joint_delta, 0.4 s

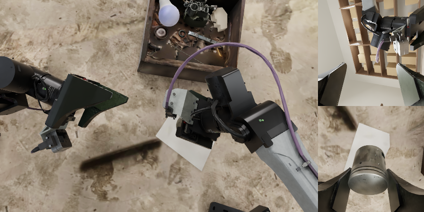R joints 46 86 71 -57 -17 -44, 192 -160 150, 0 42 -91, 100 4 2, 57. L joints -54 84 27 79 43 93, 150 39 302, -16 -95 27, 27 -31 -91, 86. Camera 11 3 866, 27 -9 -96, 30 -94 17

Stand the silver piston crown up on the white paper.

R538606502502613497459 L500500500500500500499
